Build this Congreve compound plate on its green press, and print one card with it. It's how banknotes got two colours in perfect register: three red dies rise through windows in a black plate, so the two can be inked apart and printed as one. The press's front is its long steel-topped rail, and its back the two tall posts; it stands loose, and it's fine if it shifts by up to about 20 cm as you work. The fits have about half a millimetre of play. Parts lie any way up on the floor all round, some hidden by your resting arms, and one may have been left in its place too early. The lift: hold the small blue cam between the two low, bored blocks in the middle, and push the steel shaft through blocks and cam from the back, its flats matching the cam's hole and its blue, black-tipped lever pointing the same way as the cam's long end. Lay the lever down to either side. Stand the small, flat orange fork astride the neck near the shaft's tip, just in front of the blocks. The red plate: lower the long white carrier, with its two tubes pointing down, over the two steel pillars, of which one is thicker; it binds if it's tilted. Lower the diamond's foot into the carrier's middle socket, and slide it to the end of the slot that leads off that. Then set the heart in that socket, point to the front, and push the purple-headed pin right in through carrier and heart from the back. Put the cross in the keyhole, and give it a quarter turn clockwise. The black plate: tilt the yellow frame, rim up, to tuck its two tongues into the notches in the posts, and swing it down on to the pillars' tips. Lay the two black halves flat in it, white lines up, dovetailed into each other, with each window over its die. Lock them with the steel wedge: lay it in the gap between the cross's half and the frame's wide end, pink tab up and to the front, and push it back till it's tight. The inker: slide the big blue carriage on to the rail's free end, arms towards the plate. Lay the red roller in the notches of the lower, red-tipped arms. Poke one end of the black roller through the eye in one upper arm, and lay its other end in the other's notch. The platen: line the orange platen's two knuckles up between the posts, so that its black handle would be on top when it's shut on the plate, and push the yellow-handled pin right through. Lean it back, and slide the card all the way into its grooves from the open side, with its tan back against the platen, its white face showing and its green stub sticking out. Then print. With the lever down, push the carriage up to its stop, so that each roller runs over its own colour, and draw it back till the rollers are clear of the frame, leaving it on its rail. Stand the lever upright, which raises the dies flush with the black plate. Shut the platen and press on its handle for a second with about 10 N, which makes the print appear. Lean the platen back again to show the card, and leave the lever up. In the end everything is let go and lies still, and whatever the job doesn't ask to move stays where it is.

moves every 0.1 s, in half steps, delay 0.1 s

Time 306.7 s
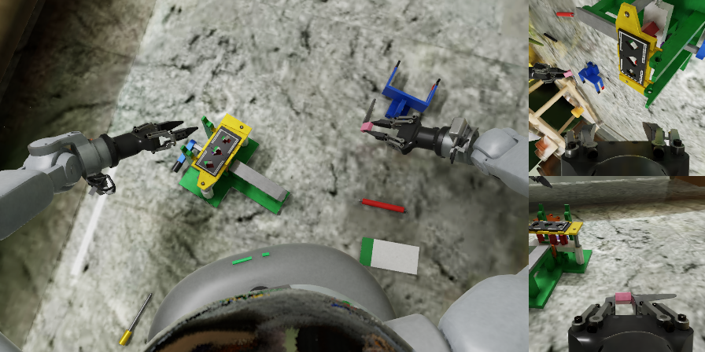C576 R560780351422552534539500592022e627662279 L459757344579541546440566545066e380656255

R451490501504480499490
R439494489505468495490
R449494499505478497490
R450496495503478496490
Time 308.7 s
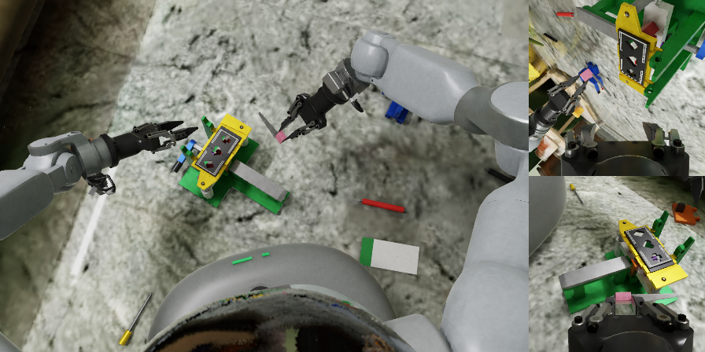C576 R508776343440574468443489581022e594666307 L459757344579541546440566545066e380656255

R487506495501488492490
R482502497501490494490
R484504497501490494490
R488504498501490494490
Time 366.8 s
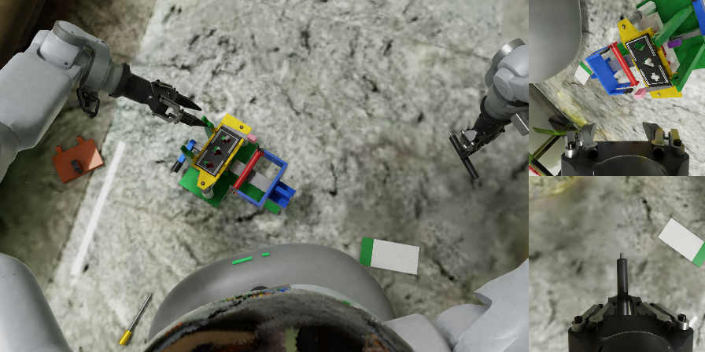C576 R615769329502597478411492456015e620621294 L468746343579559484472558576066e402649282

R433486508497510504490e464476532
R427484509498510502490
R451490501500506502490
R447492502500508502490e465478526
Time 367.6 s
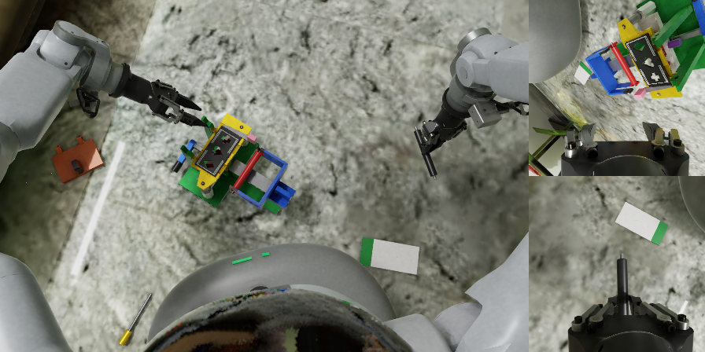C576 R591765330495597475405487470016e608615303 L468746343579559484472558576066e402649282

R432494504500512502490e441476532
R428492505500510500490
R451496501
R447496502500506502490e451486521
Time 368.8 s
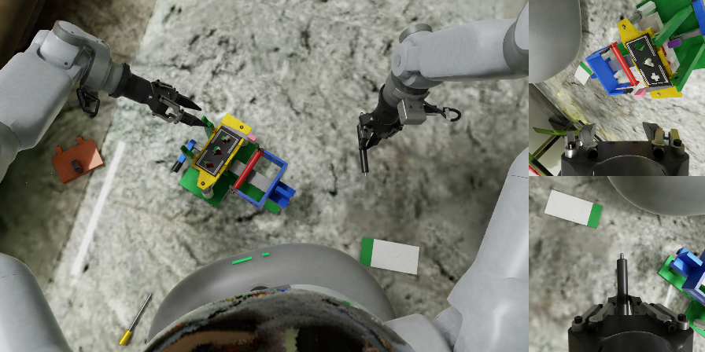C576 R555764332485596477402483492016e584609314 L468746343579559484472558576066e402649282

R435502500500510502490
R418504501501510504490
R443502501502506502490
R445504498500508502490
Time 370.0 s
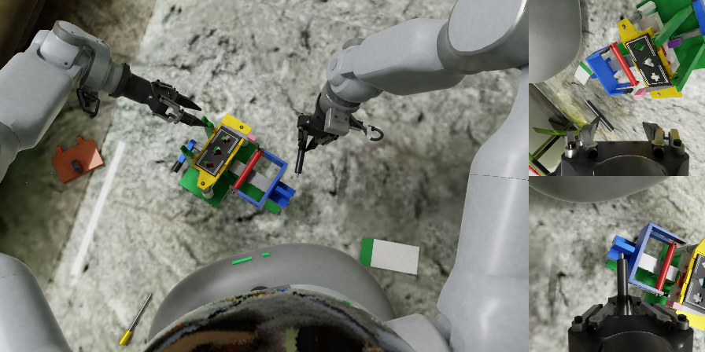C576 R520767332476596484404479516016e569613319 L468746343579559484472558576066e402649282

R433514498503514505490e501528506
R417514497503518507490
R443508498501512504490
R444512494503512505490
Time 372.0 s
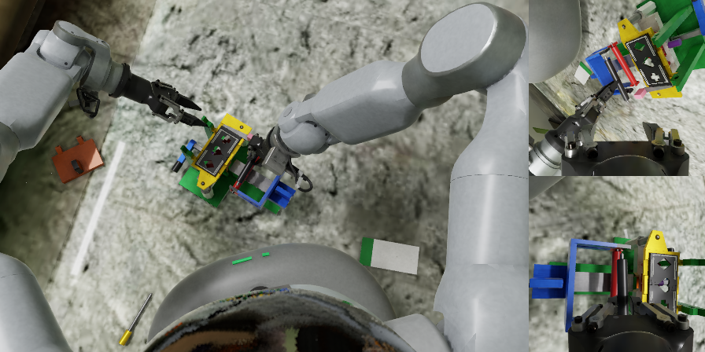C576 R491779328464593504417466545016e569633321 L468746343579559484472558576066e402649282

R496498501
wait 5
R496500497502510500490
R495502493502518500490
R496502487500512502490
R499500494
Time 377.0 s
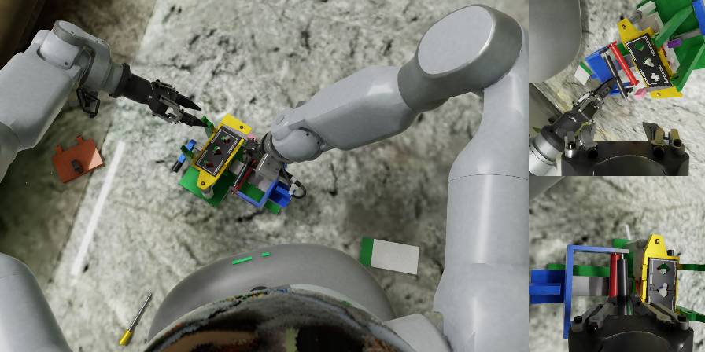C576 R489779326466594506416467544016e568634321 L468746343579559484472558576066e402649282

R504502503502502500490
R505502505504502499490
R502502498
R498502491
R496502489
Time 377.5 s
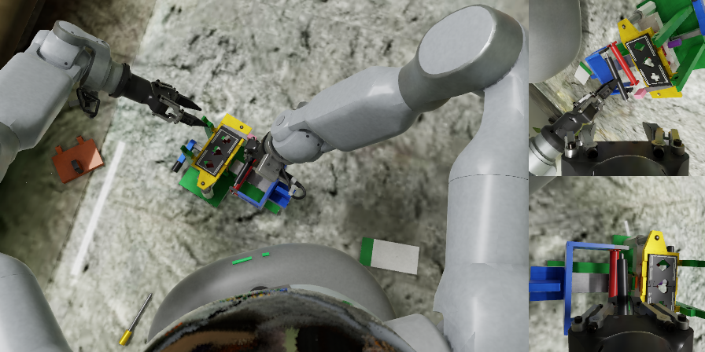C576 R490779327467594508417467544016e568635321 L468746343579559484472558576066e402649282

R494502489
R494502491e506512499
R494502491e508512500
R497502493
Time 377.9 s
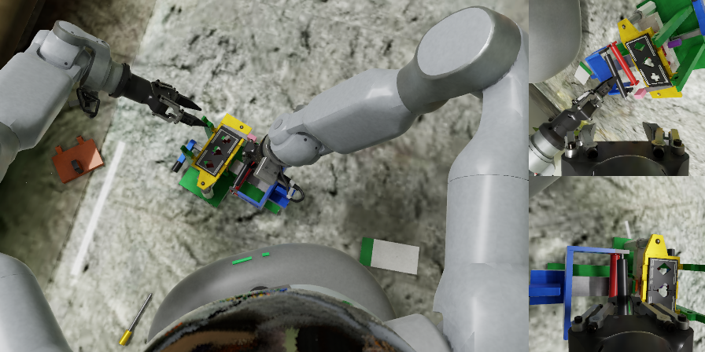C576 R489780326467594508416467544016e568635321 L468746343579559484472558576066e402649282

R499500496
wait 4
R498500498
R497502495500498502490
R497502493
R497502493
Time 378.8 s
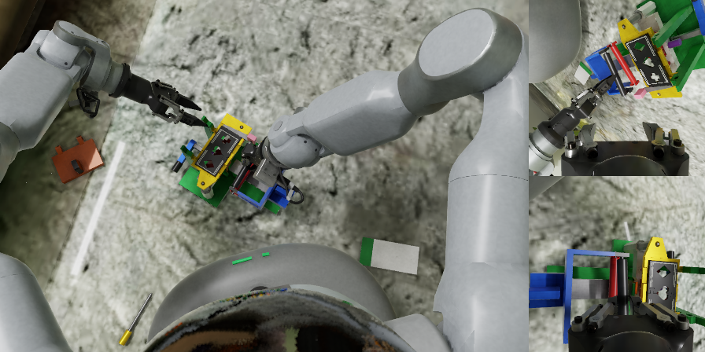C576 R488780325466594508416466543016e569636321 L468746343579559484472558576066e402649282

R499502496
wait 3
R500504498496498499490
R500506498494498501490
R500508500491500504490
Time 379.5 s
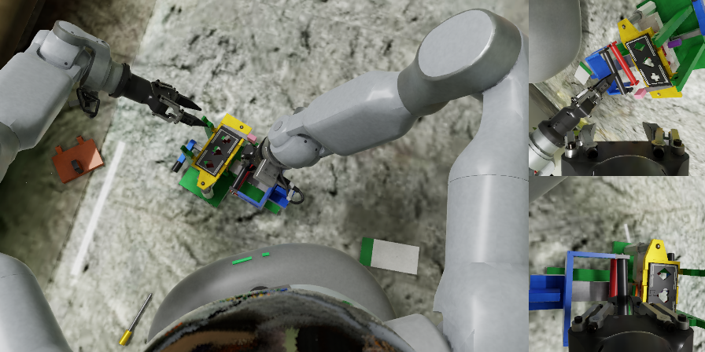C576 R488780324466594507416467543016e569637321 L468746343579559484472558576066e402649282

R502510500489500506490
R502510500487500506490
R502508500487500506490
R502508500489502506490
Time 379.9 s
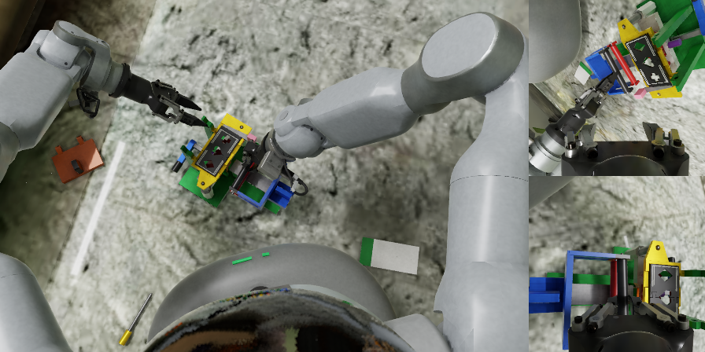C576 R488782324462593499417467545016e571638321 L468746343579559484472558576066e402649282

R502510500488502508490
R502506500493500505490
R502504500
hold
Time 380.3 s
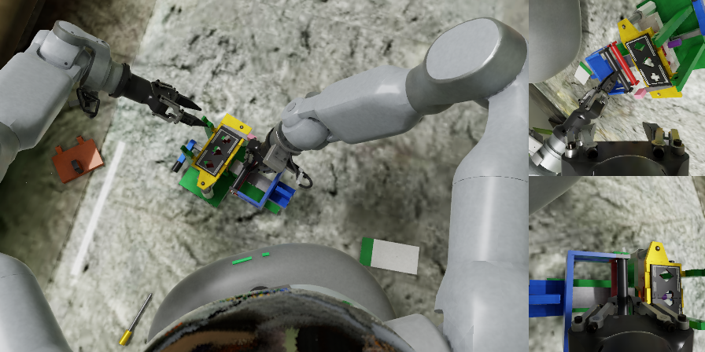C576 R488783324459591494419466547015e572641320 L468746343579559484472558576066e402649282

hold
R502500500500500500514
R502500500500500500508
R502500500500500500507
hold
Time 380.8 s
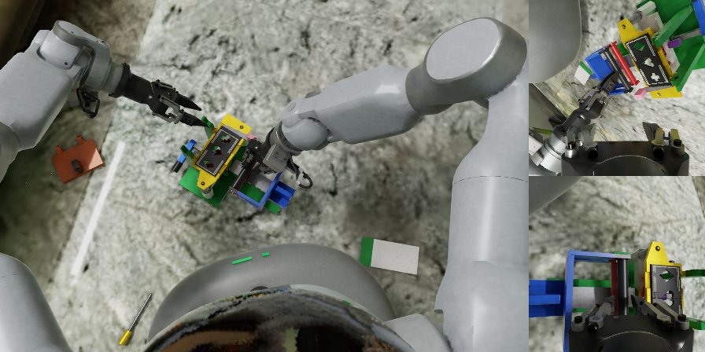C576 R488783324459591494419466547023e572641320 L468746343579559484472558576066e402649282

hold
hold
R504494501
R506486501
R511476504
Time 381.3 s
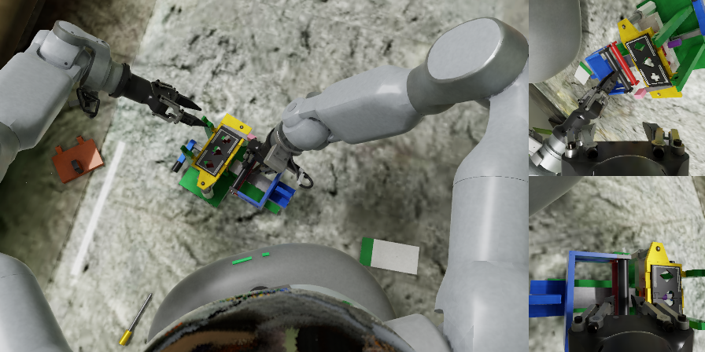C576 R488782324459591494419466547023e573640320 L468746343579559484472558576066e402649282

R515470505
R518466503
R518464501
R517464509491512506500 L484496501494490511500
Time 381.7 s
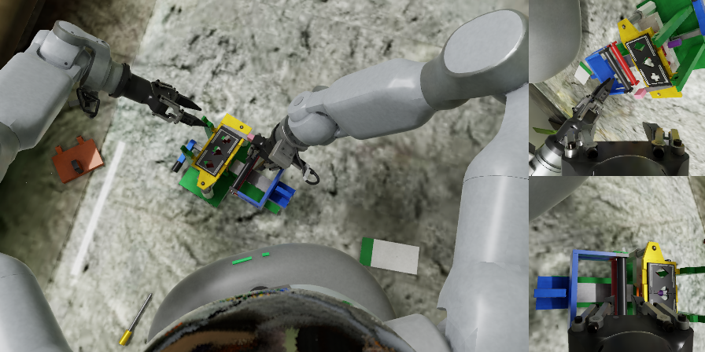C576 R491776325459591494419466547023e577635319 L468746343579559484472558576066e402649282

R517464515481522513500 L469494502488482522500
R519470538479526514500 L455494500487478524500
R514474554479528516500 L452502493487478524500
R512484565479528514500 L439514487487478524500
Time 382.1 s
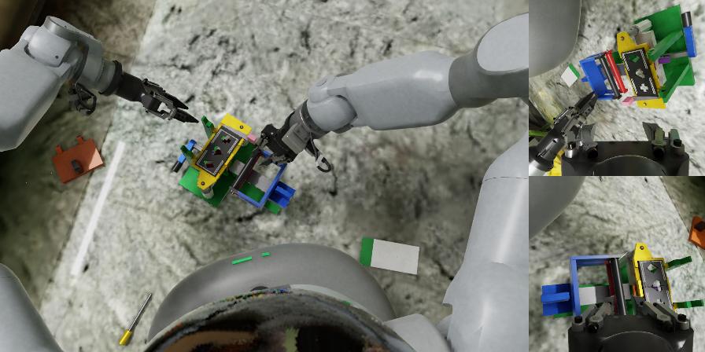C576 R494770327450586488429467562023e585634317 L460746344571569489453558567066e397642280

R514490568477526512500 L437518490490478522500
R507494552488516508500 L461514493493486513500
R505496552490514508500e509526496 L461518491494486511500
R501496549482516511500 L449524492493482515500e490480490
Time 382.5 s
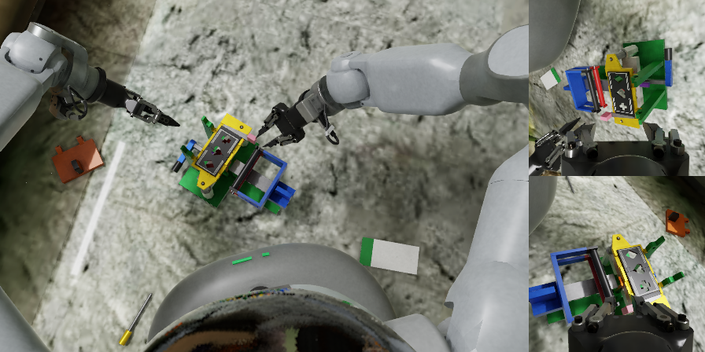C576 R495768337441579484441472576023e589638316 L449749343562578494437555555066e391638275

R506498556484516507500 L445524492495484515500e491476492
R504498556487514506500 L445526490495486515491
R499498549484514509500 L441532487493482515491
R501502549484516509500 L437534488495480515494
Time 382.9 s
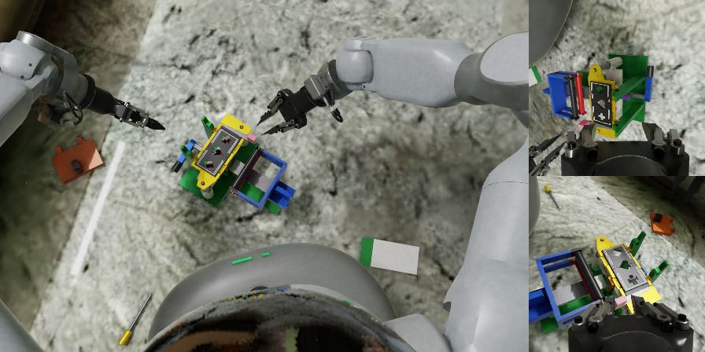C576 R496767345435573480451479585023e588645315 L438754342554584498425549545062e389635273

R502502545484516507500 L441534489495482513493e493490493
R499500540484514507500 L442538485495482513494e498490500
R499500538482512507500 L435540488497482516495
R499502528489508504500e493536495 L463522493499490508500
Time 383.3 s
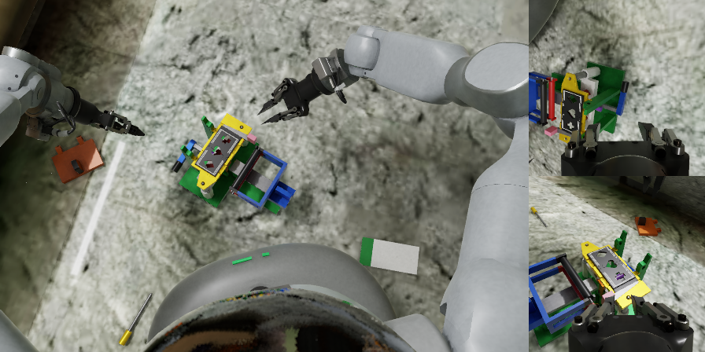C576 R496767352429566478461489591023e586652315 L425762340545589503415542533054e387634271

R498500524491508504500e496536491 L463524491497488507493
R495496517484512507500 L451534491496484511494e503498505
R500498520480514508500 L437542486497480514495e504498503
R497500516489508504500 L457526492498490510500
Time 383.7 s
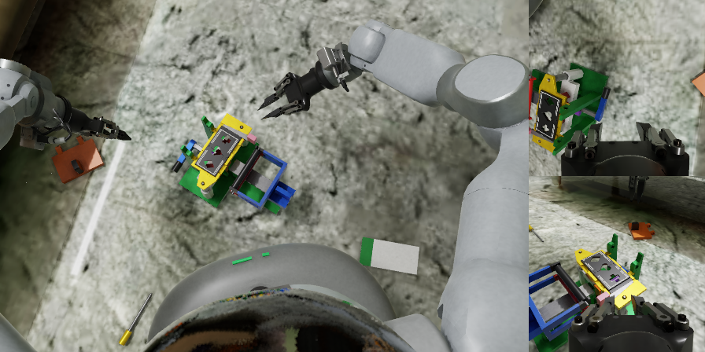C576 R496767354425561475467498594023e584659314 L416768339538592506410536522048e387635270

R497500514 L463524493499490508493
R497496507 L450534495500484510494
R497498506 L439546487498480512500
R497498506 L463528493499486508500e507502507
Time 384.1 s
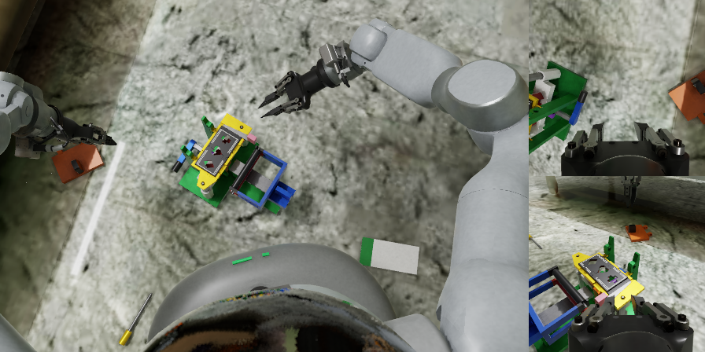C576 R496768355423559475469500595023e583662313 L406774337531595508405530513042e386636270

R497498504 L464526497500486508494e508500510
R499498504e507508495 L452536497502484513494
R499498504e507508495 L441546487499480514495
R497496504 L442548485499478514495
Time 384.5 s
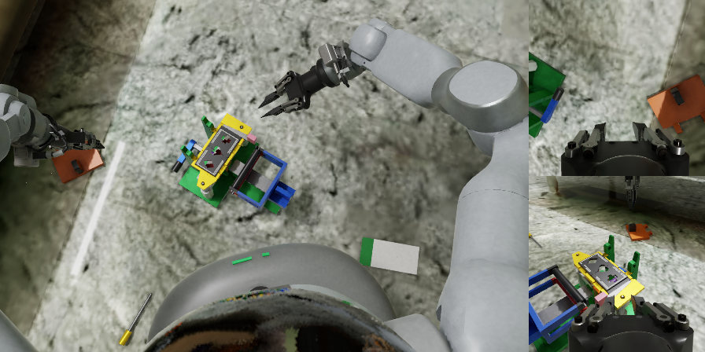C576 R496768356424560475469500595023e583662313 L397781336523597512403523501037e387638270

R499496504 L444546494502476513500
R499498504 L452540495502480511500
R499498504 L450542495504478513500
R499498504 L452544497506476513500
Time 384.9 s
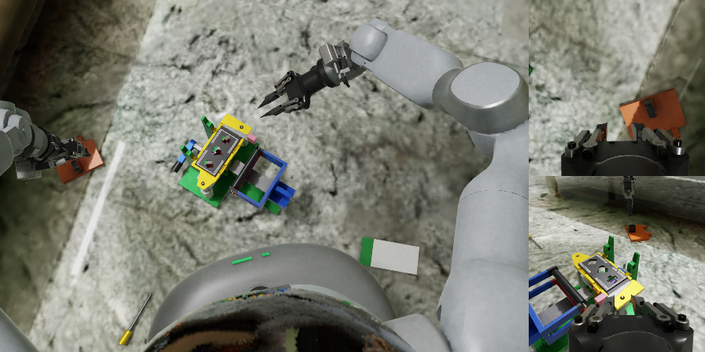C576 R496768356423559475469500595023e583663313 L386790335512598516402514486033e386644269

R499498504 L465538493502480511500
R499498504 L472532497502482509500e507520503
L477526504504482509500
L480528496502484509500
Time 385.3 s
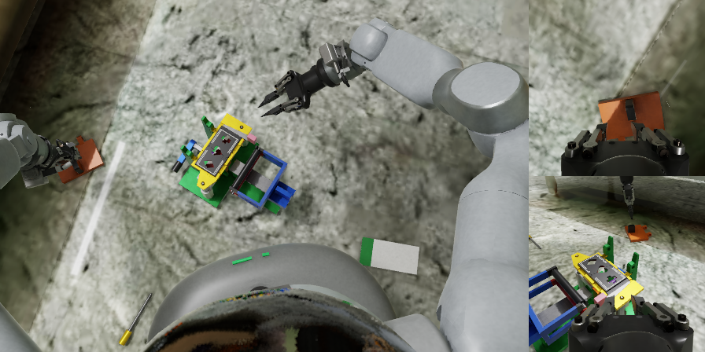C576 R496768356423559475469500595023e583663313 L379797335502598520405507471033e387649268

L486522497503488507500
L495512503503494505500
L499510504503492505500
Re505508495 L500512502503490505500
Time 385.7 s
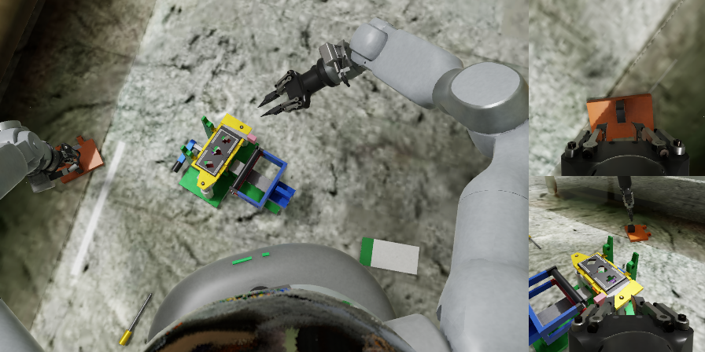C576 R496768356423559475469500595023e584663313 L375800334495598521407503463033e387652268

Re505510495 L502516500503490505500
L500516502503490505500
L502516502503490505500
L500514502503492505500
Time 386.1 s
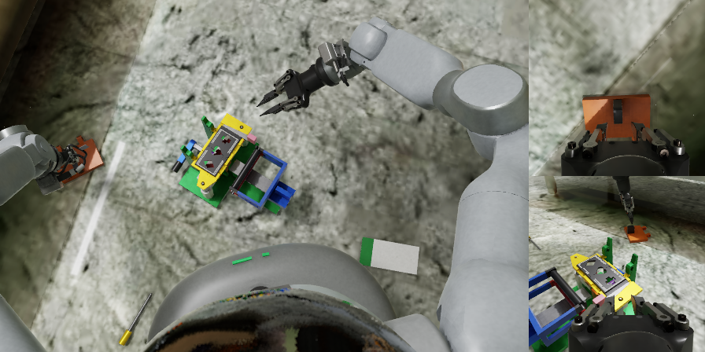C576 R496767356423559475469500595023e584664312 L374803334490597523410501456033e388654268

R502504498 L502508502
hold
hold
hold
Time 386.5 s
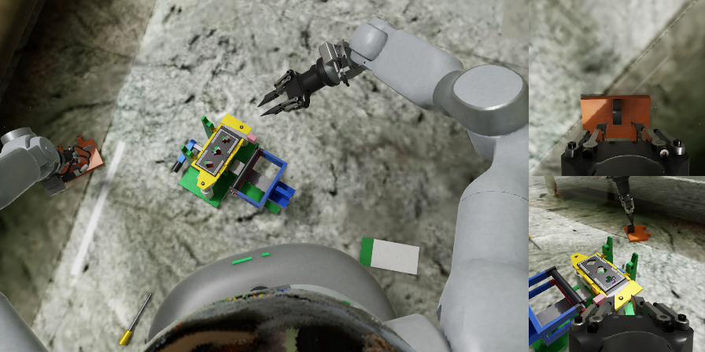C576 R496767356423559476469500595023e584664312 L374804335487596524411500454033e389655268

hold
hold
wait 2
L499518504498500498500
L499538508
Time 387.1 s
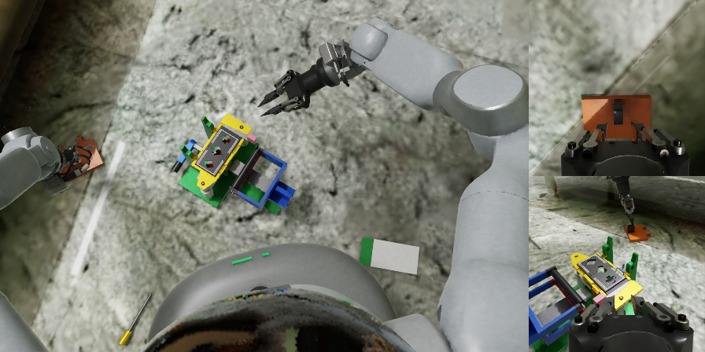C576 R496768356423559476469500595023e584664312 L375805335488596524411500454033e389656268

L496542509
L490536508
L490522508500498502491
L493512505500500502491
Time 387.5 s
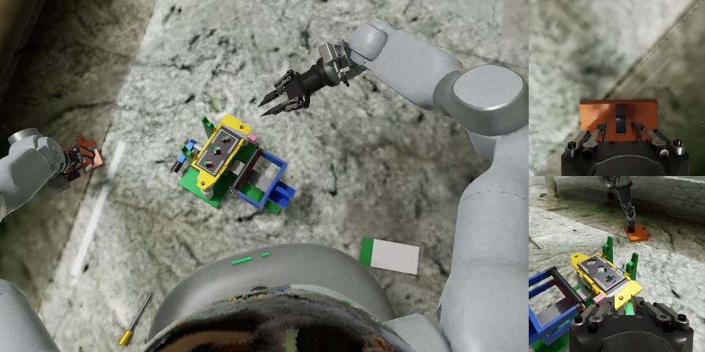C576 R496768356423559476469500595023e584664312 L374813336488597523411500454032e394664270

L497506506500500500493
L498508502
L500506500500500500476
L502502500500500500476
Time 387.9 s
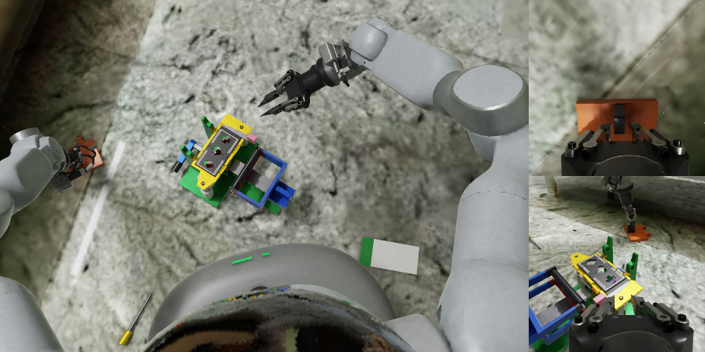C576 R496768356423559475469500595023e584664312 L373814337488597523411500454020e396666270

L502500500500500498486
L502500500500500498487
L502500500500500500487
L502500500498500500487
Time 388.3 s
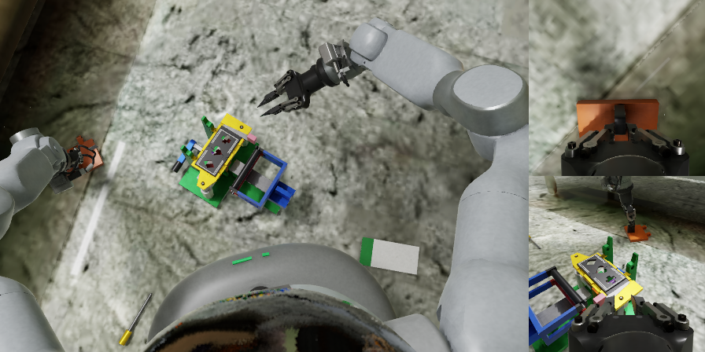C576 R496768356423559475469500595023e584664312 L373815337488597523411500454014e396666270

L502488498
L500476500
L498452502
L496436501
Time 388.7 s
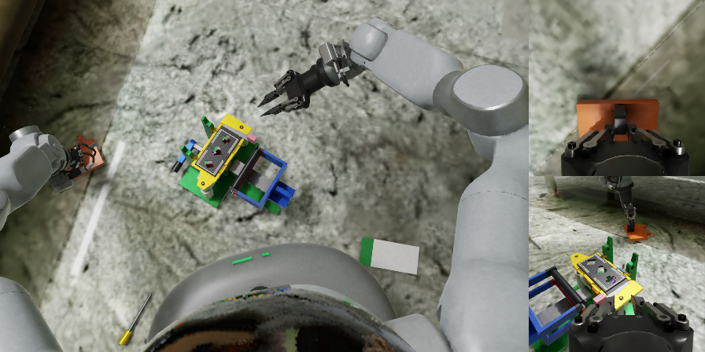C576 R496768356423559475469500595023e584664312 L374811337488597522411500454014e395664270

L500456500
L504486499e486488489
L501502494
hold
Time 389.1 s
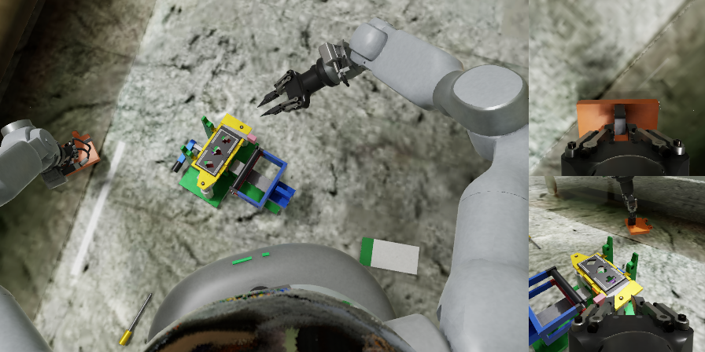C576 R496768356423559475469500595023e584664312 L374805337488597522411500454014e390657269

hold
L496498499
hold
hold
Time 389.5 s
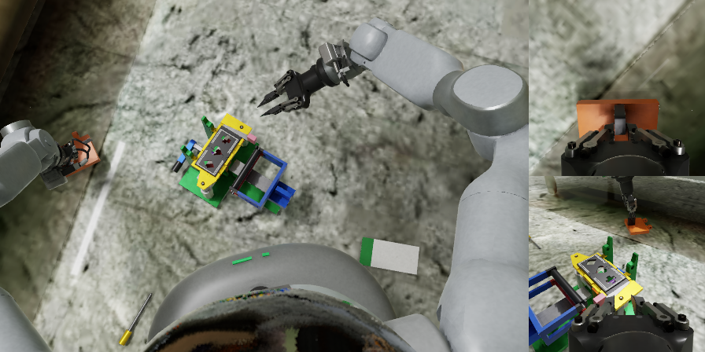C576 R496768356423559475469500595023e584664312 L374805337488597522411500454014e389656268

hold
L506452501500496500490
L512404500500492500490
L533382506502490498490
L559394499501490496490
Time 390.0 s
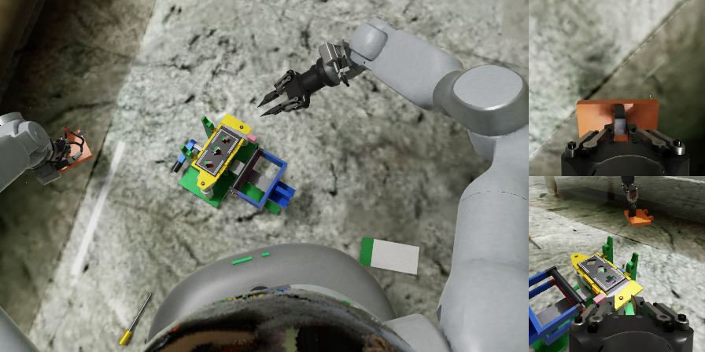C576 R496768356423559475469500595023e584664312 L373792337485597521414498450014e385648266

L582406497501490496490e470444466
L587408500501490496490e475458469
L602420499501490496490
L606426501500492498490
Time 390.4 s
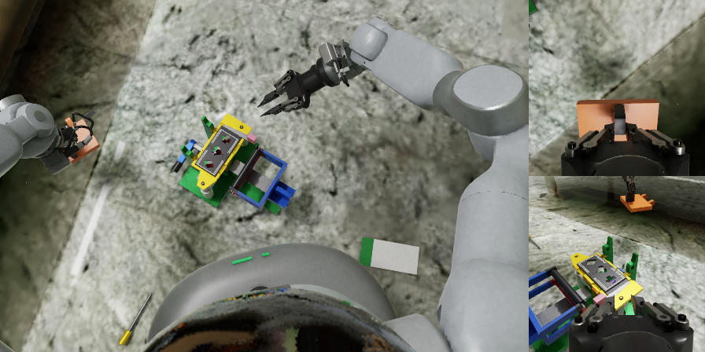C576 R496768356423559475469500595023e584664312 L386773336484597520418499442014e379636260

L600448498500494498490
L587462500500496498490
L578470496500494498490
L553478502e505502507
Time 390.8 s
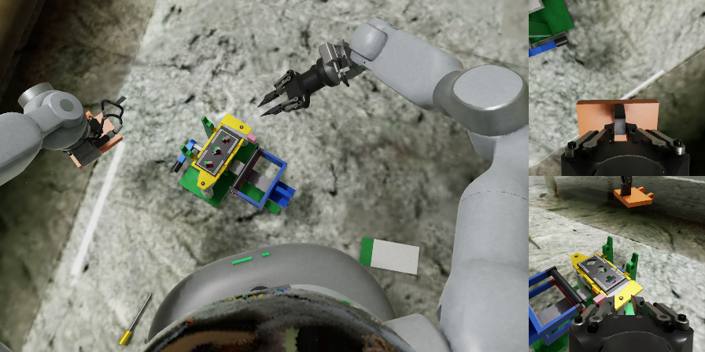C576 R496768356423559475469500595023e584664312 L403763336483597519422499437014e380632261

L555482502500498498490e506506509
L564484498500494500490
L582482497498494498490
L560488497
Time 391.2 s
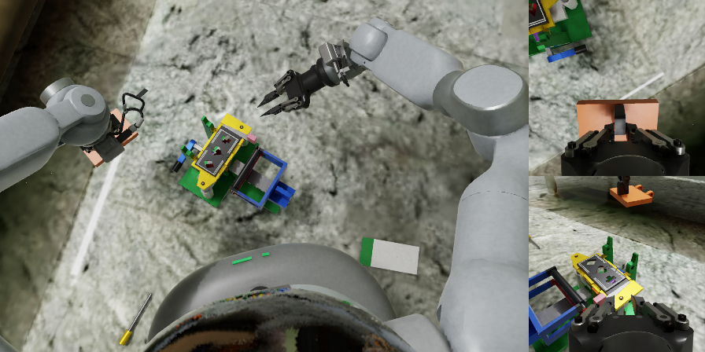C576 R496768356423559475469500595023e584664312 L414759336483597519425499434014e382632264

L553492498500498500490
L564492496500494502490
L588490498500496498490
L557494499e515516517
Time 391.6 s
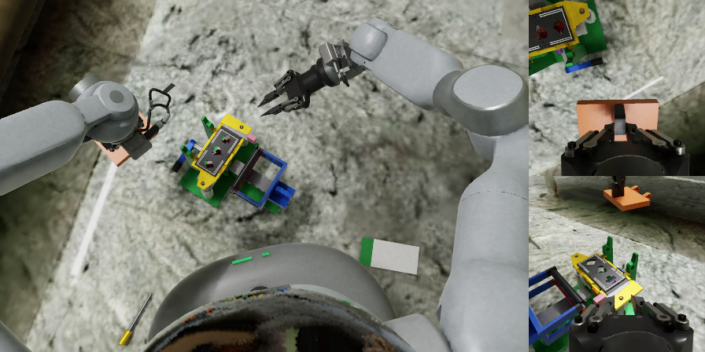C576 R496768356423559475469500595023e584664312 L426756336482597518427499431014e386633269

L552498495500496500490e517520519
L564502496500492500490
L586500496498494498490
L556500496
